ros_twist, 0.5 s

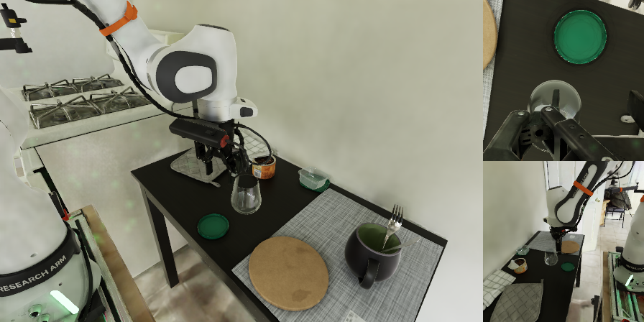R 389 -12 147, -1 -1 -100, -28 96 -1, 70. Camera 94 -430 518, 56 63 -53, 75 -66 1

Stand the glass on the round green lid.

twist: {linear: {x: 0.059, y: -0.023, z: -0.011}, angular: {x: 0.00, y: 0.00, z: 0.00}}
gripper: {position: 0.087}
